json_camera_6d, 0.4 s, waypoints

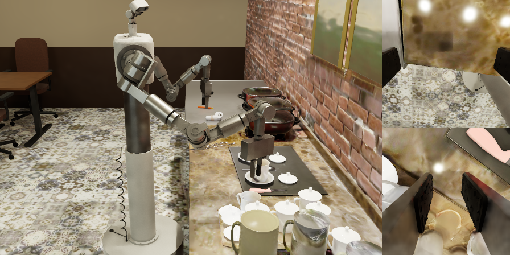R 291 212 1695, -2 95 30, 81 -16 56, 28. L 95 -155 2571, -3 94 34, 16 34 -93, 94. Base. Head -25 49. Camera 922, 0 -94 -34
{"right": {"position": [0.291, 0.212, 1.695], "rotation": [-0.586, -0.260, 0.767, 0.810, -0.161, 0.564], "gripper": 0.028}, "left": {"position": [0.095, -0.155, 2.571], "rotation": [0.986, -0.027, 0.162, 0.161, 0.340, -0.926], "gripper": 0.094}, "base": [0.000, 0.000, 0.000], "head": [-0.437, 0.848]}

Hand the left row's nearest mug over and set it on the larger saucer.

{"right": {"position": [0.285, 0.260, 1.616], "rotation": [-0.770, -0.218, 0.599, 0.633, -0.151, 0.759], "gripper": 0.028}, "left": {"position": [0.095, -0.155, 2.571], "rotation": [0.986, -0.028, 0.162, 0.161, 0.341, -0.926], "gripper": 0.094}, "base": [0.000, 0.000, -0.001], "head": [-0.434, 0.848]}
